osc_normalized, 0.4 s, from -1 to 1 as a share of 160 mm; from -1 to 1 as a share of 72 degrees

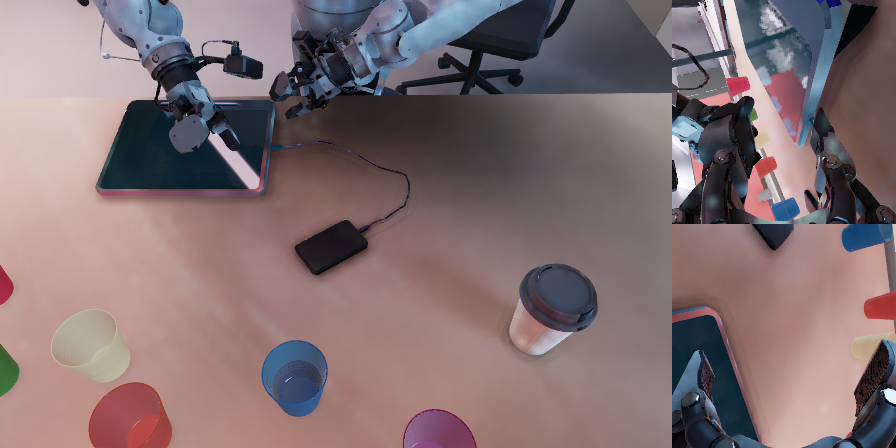R 416 -186 118, 66 49 -57, 73 -25 63, 119. L 228 -104 73, 23 -87 -44, -11 43 -90, 43. Camera 966 4 597, -64 -1 -77, 0 100 -1

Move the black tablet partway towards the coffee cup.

[-0.413, -0.601, 0.024, -0.076, -0.176, 0.278, -1.00, 0.000, 0.000, 0.000, 0.000, 0.000, 0.000, 0.31]
